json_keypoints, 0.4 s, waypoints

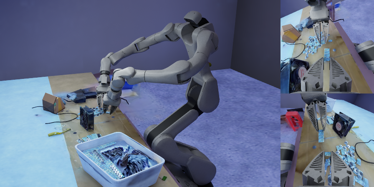R 570 -132 41, 25 63 -74, 96 -27 10, 26. L 564 -5 73, 7 -57 -82, -94 23 -24, 26. Camera 969 1685 823, -32 -88 -34, -94 34 0
{"right": {"points": [539.6, -207.5, 129.9, 548.0, -126.2, 39.1, 591.8, -138.7, 43.6]}, "left": {"points": [556.3, 63.4, 171.2, 542.7, 0.3, 67.5, 585.6, -10.3, 78.3]}}

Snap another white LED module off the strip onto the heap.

{"right": {"points": [550.9, -218.1, 115.5, 549.8, -129.3, 29.2, 608.2, -146.6, 32.3]}, "left": {"points": [555.8, 63.4, 170.9, 554.4, -2.6, 70.2, 573.3, -7.2, 74.9]}}
